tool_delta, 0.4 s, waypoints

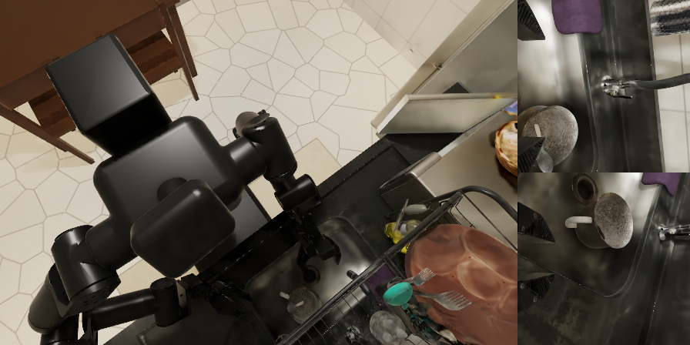R -44 1117 -154, 66 68 -32, -44 0 -90, 36. L 234 1053 -37, 35 62 -70, -90 2 -44, 103. Camera 1181, 0 95 31, 100 0 0

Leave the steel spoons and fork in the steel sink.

R501567399496501504501
